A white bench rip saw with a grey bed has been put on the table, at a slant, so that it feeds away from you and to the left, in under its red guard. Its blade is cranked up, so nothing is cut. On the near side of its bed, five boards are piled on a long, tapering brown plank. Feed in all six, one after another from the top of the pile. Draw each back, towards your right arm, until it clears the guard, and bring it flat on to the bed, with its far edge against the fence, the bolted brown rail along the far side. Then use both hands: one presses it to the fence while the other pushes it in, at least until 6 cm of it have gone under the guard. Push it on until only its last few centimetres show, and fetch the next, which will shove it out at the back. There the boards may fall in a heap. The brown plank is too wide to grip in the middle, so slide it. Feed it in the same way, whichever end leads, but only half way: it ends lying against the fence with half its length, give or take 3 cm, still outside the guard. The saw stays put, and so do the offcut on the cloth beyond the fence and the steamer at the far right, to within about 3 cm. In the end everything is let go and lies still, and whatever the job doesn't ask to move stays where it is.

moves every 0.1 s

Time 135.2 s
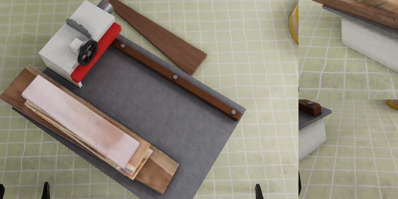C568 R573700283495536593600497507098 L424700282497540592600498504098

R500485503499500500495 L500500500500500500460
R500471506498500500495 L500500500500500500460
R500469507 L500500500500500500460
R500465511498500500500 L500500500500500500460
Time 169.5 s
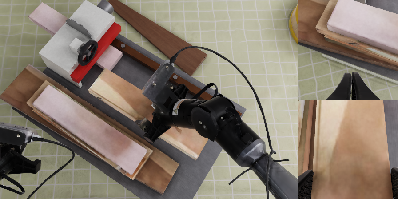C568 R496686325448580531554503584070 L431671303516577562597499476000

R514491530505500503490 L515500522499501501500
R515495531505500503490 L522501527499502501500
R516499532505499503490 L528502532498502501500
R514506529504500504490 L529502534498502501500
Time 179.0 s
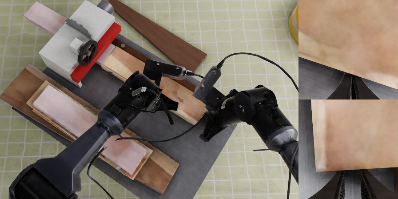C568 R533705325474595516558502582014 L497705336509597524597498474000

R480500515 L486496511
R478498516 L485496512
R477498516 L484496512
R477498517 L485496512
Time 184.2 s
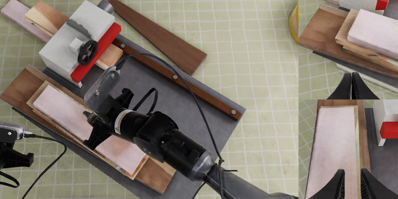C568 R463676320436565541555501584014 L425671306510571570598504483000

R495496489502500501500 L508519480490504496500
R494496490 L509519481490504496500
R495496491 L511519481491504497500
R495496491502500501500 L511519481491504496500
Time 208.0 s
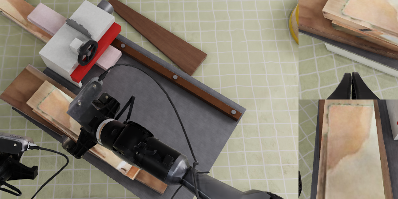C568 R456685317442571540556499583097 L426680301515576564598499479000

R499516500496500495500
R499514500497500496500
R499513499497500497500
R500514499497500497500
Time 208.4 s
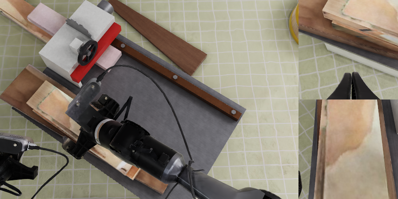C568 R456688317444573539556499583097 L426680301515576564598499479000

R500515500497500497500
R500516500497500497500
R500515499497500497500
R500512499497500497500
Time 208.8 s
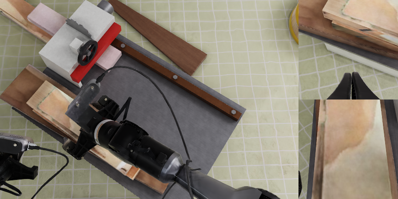C568 R456690317445575538556499583097 L426680301515576564598499479000

R501510499497500498500
R501508499497500498500
R500507499
R500507499
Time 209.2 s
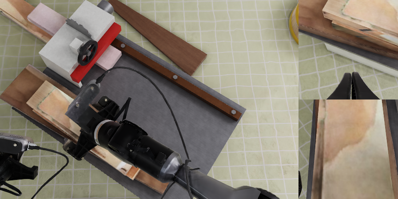C568 R456691317446576537556499583097 L426680301515576564598499479000

R500506499
R500503500
hold
hold
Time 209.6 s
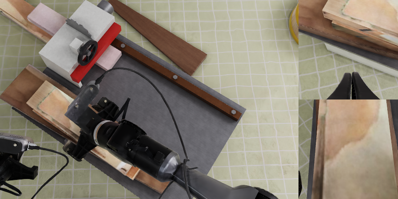C568 R456693317447577536556500583097 L426680301515576564598499479000

hold
hold
hold
R500500501500500500461
R500501501500500500461
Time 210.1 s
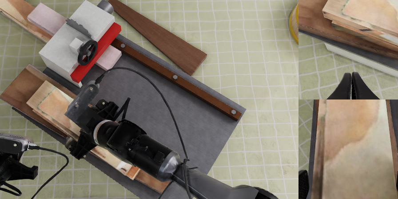C568 R456692317447577536556500583078 L426680301515576564598499479000

R500501500500500500476
R500501499500500500485
R500501500500500500485
R500501500500500500485
R504491498
R507480496
R520482489
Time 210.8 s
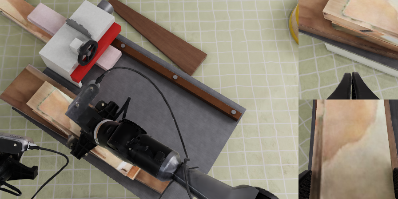C568 R457692316447577535556500583074 L426680301515576564598499479000

R532484482501499500490
R538485480
R538485483502499503490
R538485486502499505490
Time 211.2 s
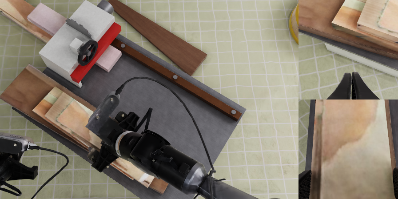C568 R470692309450580533554499584074 L426680301515576564598499479000

R537484488503499505490
R535485503503499505490
R533486516503500505490
R530486525504500506490
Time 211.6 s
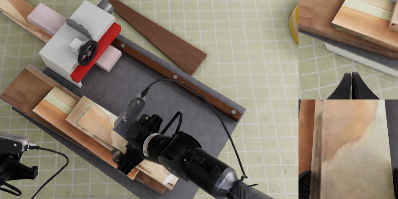C568 R483692309449580532553501584074 L426680301515576564598499479000

R527488531504500505490 L508500507499501501500
R524490536504500504490 L515500514498502501500
R523491539504500504490 L519499520
R522492539503500504490 L522497528499501501500
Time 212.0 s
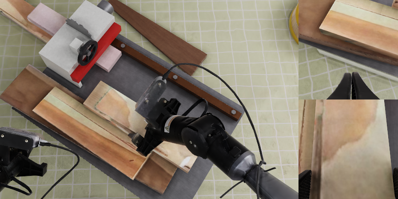C568 R493693319447579532554502584074 L432681303516577562597499476000

R522494539504500503490 L525497532498502501500
R520492539504500503490 L527497534498502502500
R517493537504500503490 L529498534498502502500
R515495535504500503490 L530499535498502502500
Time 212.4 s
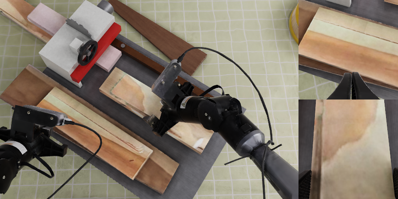C568 R501697331447579531554502584074 L442682313517581556596499472000

R514497532504500503490 L530498534499503501500
R509503524504500503490 L531497535498503501500
R503507518504500503490 L532498535498502502500
R499507514504500504490 L530499532498502502500
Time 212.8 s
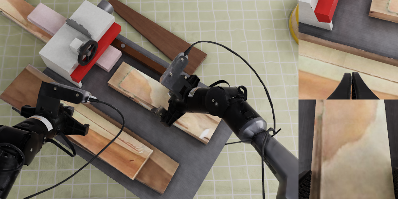C568 R504702337446579531553503585074 L453682324519582554595499469000

R492502513504501503490 L527501528496501502500
R489499514503502502490 L524502525495501503500
R487500513502502502490 L522502521495500503500
R488500512 L518502517496500503500
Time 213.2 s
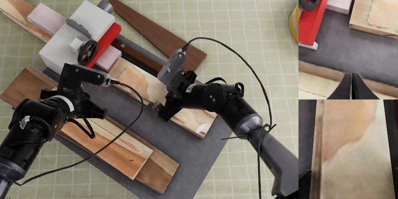C568 R502703341445577533553501585074 L461682331518585549595499468000

R491500507 L511502511497500502500
R491501506 L509502510
R490501506 L509501510498500502500
R490500506 L509501509
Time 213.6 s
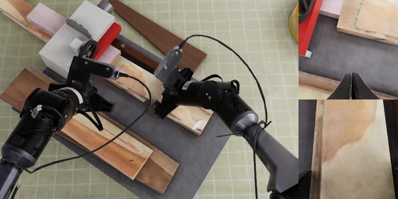C568 R500703343445576534553501585074 L464683334517586547595499467000

R490501505 L508501508498499502500
R491501504 L507501508
R491500504 L507501508498500502500
R491501503 L507501508
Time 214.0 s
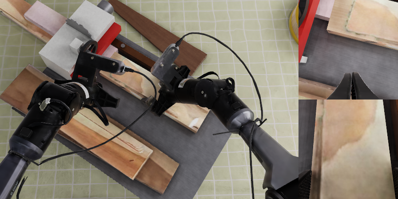C568 R498703345445576534554501584074 L466683336517588545595499468000

R492501502 L506501506
R494501501 L504501504
R495501500 L502500503
R495501499 L501500503
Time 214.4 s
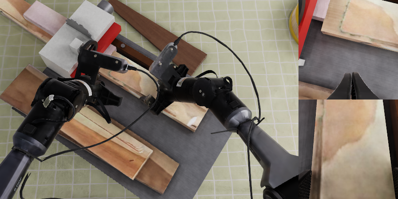C568 R498703345445576535554501584074 L468683337516588545594499467000

R496501499 L501500503
R496501499 L501501502
R497501499
R497501498
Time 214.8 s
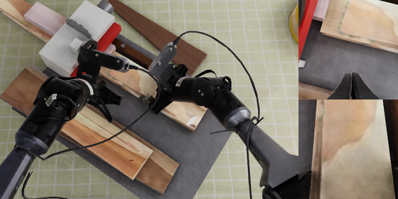C568 R497703345445576535554501584074 L468683338515588545595500467000

R498501498
R498501498
R498501499
R499501499
R499500499
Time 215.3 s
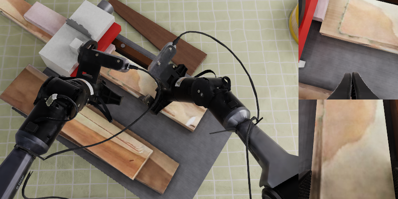C568 R497703345445576535554501584074 L468683338515588545595500467000

hold
hold
R499500499500500500514
R499499499500500500510
R506487495499500498506
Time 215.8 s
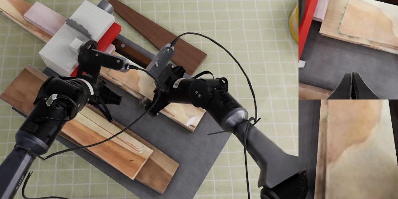C568 R496703344445576534554502584084 L468683338515588545595500467000

R516473494
R528476486498500494500
R538481482498500492500
R543489479496501491500
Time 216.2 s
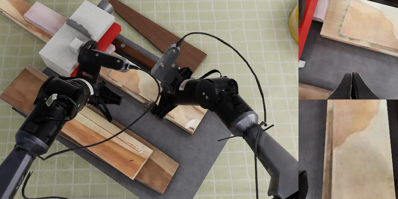C568 R501698339449580530554503584084 L468683338515588545595500467000

R547496479496501490500 L510504498497499499500
R547499478495501490500 L520508495494498498500
R546498479496501490500 L527511493492498498500
R540497483497501491500 L532514491490497497500
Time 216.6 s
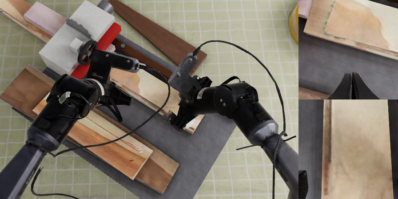C568 R514698331457587525555503584084 L474686336516590540595497469000

R533497487498501493500 L536515491489497497500
R528497489499501494500 L537515490489497497500
R527497490499501495500 L536520489490497498500
R527497490499501494500 L534524488491497499500
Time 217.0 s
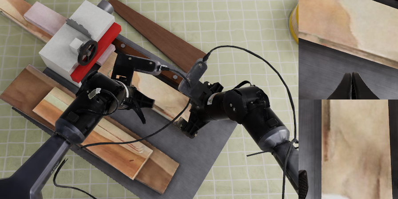C568 R520698327462590522555503583084 L486692334516594530596493472000

R525497491499501495500 L528523490492497500500
R526499490499501495500 L522527491494498502500
R527501490499501495500 L517529492496499504500
R522501493499501495500 L511522494497499504500
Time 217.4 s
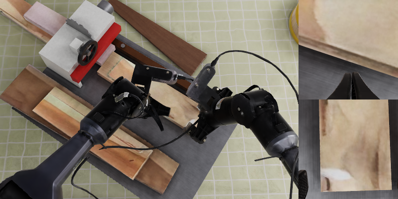C568 R526698323466592520556503583084 L494701330513596523596494475000

R522502493499500495500 L505516498
R523503492499500495500 L501512500
R524506491500501496500 L502506505
R522507493500500496500 L505504508
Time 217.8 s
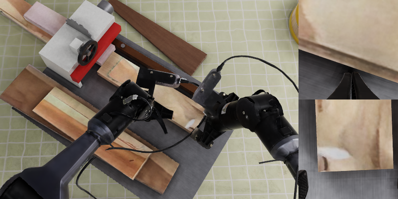C568 R530701320469594517557504582084 L495705330511597522597495475000

R516504497501500497500 L504502507
R512503501503499498500 L504499508
R510503502503499498500 L505498509
R509504502503499499500 L506498511
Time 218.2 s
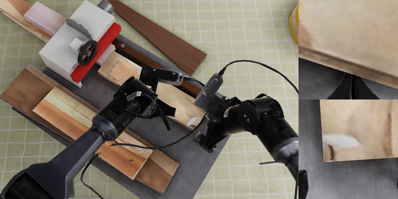C568 R532703319470594515557504582084 L496705332510597522597495475000

R509502503503500499500 L504498509
R509502503503500499500 L504498508
R508501504503500499500 L504497509
R508502503503499499500 L504497510
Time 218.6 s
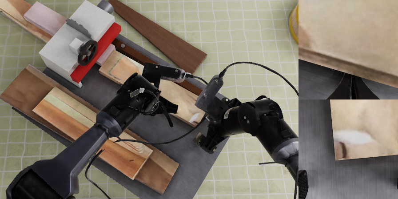C568 R533705319471594516557504582084 L498705333509597521597496476000

R508501503503499499500 L504497510
R508500503503499499500 L504497509502501498500
R507499504 L503497507503501498500
R507498503 L502497506503501498500
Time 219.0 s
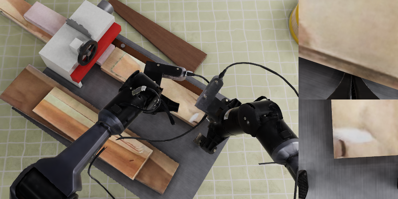C568 R533705319471594516557503582084 L498705334509597521597496476000

R507498503 L502498506502501498500
R507498503 L502498506502501498500
R506498502 L503497505503501498500
R504498501 L503497505502500498500
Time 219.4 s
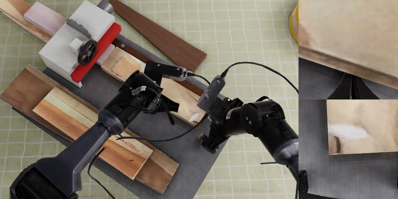C568 R534705319471594517557502582084 L498705334509597521597496475000

R502498501 L503498504
L503498504
L502498504
L502498504
L502498503
L502498503
L502498503
L502498503
L502498503
L502498503
L502498503
R497500506499501499460 L502497502
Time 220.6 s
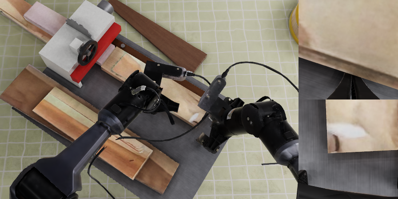C568 R534705319471594518556501583077 L498705334509597521597496475000

R495500511499502499460 L501495502
R492500514498502499460 L501495502
R490503512497502499464 L502496502
R487505509496501499477 L498496504
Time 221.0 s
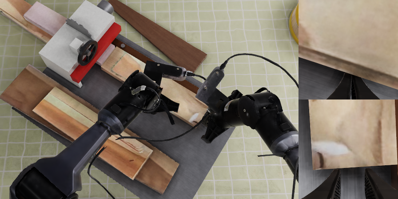C568 R534704324473594519558500582018 L498705334510597521597496475000

R484504508497501499492 L494496507
R481502511 L489496510
R477501514 L486496512
R475500515501501503500 L484496513
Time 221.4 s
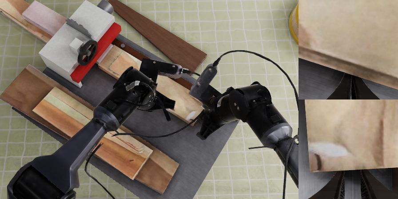C568 R531705326476596516557501582014 L495705336510597520597495475000

R474499515501501503500 L484496513
R474498514502501503500 L484496513
R474498515502502503500 L485496513
R473498515502502503500 L484496513
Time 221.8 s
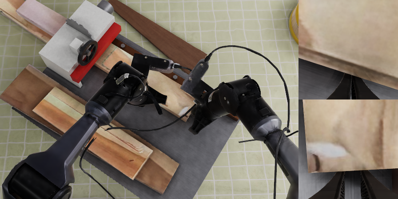C568 R527705329477596515557501582014 L490706339510597520597495475000

R473497515502502503500 L484495513
R474497514502501503500 L485495512
R474498514502501503500 L485496512
R474497515502501503500 L486496512
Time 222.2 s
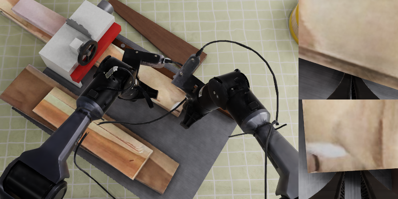C568 R522705333477596515557501582014 L485706343510597520597495475000

R474498515502502504500 L486495512
R474498514502502504500 L487493511502501499500
R474497513501501503500 L487491511503501499500
R472498514502501505500 L487486503
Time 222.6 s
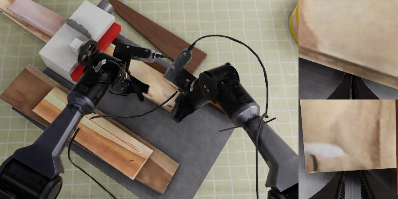C568 R517705336476596516557501582014 L480705346510597521597495475000

R470498516504501506500 L487482495
R466499518505501508500 L489475487507502499500
R462499520506501510500 L488471481510503499500
R457499523508501513500 L487475475510504500500
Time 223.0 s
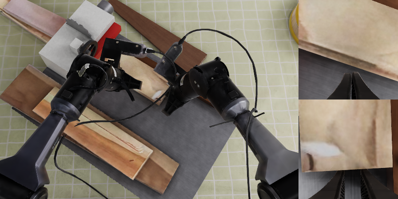C568 R510705342471594521557499582014 L477696347516592535596494474000

R454498525508501515500 L483482470508504503500
R452499526508501515500 L482487469506504504500
R452498526509501515500 L477491466505503504500
R452500525509500515500 L473494463504503503500
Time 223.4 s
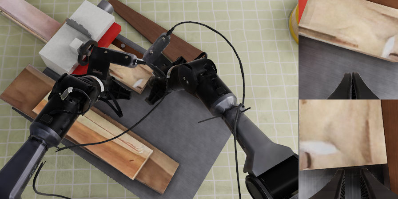C568 R497705351459586530559499581014 L472688341518586547595497469000

R452500525509500515500 L469496461503502502500
R464502517505500511500 L476501469500501503500
R467500515504500509500 L473504468499500503500
R467501514503500508500 L469506463498500502500
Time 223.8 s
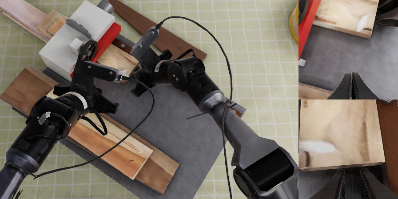C568 R487705358450579536559500581014 L465685334519582554595499468000

R465500516504500508500 L464507459498499502500
R464500515502500506500 L463506458498498502500
R465501514500500504500 L464507458498498501500
R474502508498500503500 L473509466496498501500
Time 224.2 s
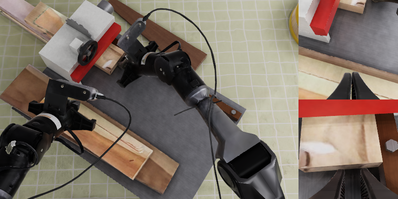C568 R477704365446574540558499581014 L453682326518578559595500470000

R489491494 L474511466496498501500
R499478484499499501500 L472511464495498501500
R500479485 L478512468494498501500
R498474479501498503500 L482512470494499501500
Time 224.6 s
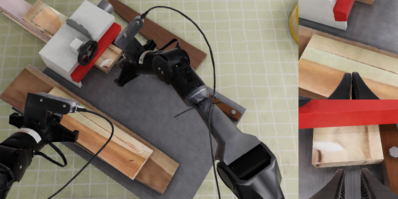C568 R477699362445574539558500581014 L445681320517576563596501473000

R496472473501497504500 L482513470494499500500
R494470468501496505500 L480514468494499500500
R493476476501497504500 L487514473493500500500
R489480472502498504500 L489514473493500500500
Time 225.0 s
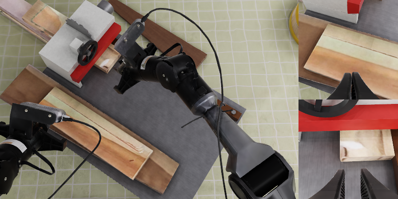C568 R477691354442572539556500583014 L439680316516574565597501475000

R487484466502498504500 L488515472492499500500
R485485459501498505500 L486515469492499500500
R487487470501499504500 L492516472491501500500
R486490470501500505500 L494517472491501499500
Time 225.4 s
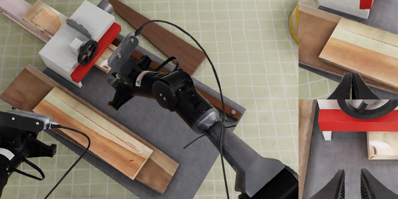C568 R473686343439569539553499585014 L434679312513573567598503478000

R484494466500501505500 L493517472491501498500
R483496461500501504500 L492517470491501498500
R486496470500500503500 L497517474491502498500
R486496469501500503500 L500517475491502498500
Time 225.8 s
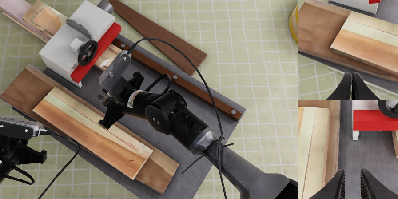C568 R468685332437567539553500585014 L429679309512572568598503480000

R487496469501500503500 L500517475491502498500
R488497469501501503500 L500517475491502497500
R487496471501501503500 L502517476492503497500
R491497480 L505517479491503497500
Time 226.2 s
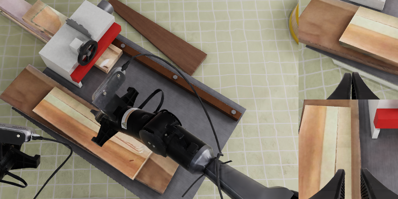C568 R465685323436565541553500585014 L426679307510572569598503482000

R493497484 L507516480491504497500
R493498485 L508516481491503496500
R494498487 L509516481492503496500
R494498488 L509516482492504496500
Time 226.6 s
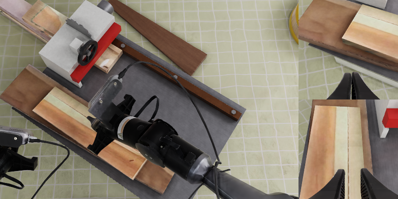C568 R464684319436564542554499584014 L424679306510571569598504483000

R494498488500500502500 L509516482491504496500
R495499489 L510516482491504496500
R495499489 L511516482491504496500
R495499490 L511515483492503496500
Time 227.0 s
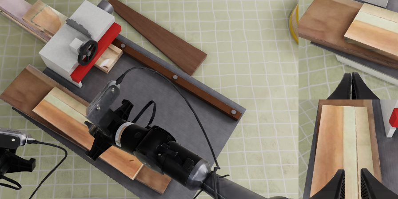C568 R463684316435564542554499584014 L424679305510571569598504483000

R496498492 L511516483492504496500
R497498495 L512516484491504496500
R498499497 L512516484491504496500
R498499497 L513516484491504496500
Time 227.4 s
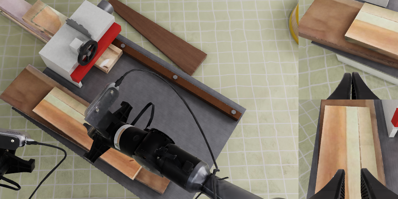C568 R462684316435564542554499584014 L423679304510572569598504482000

R498499497 L512516484491504496500
R498499497 L510513486492503496500
R498499497 L508509490495502497500
R499499498 L505505494497501498500
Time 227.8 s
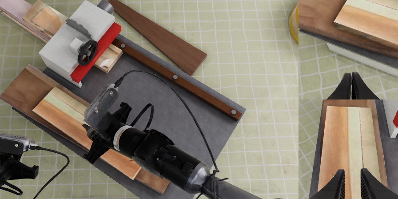C568 R462684315435563542554500584014 L426682301513576564598500480000

L502502498
hold
hold
hold
hold
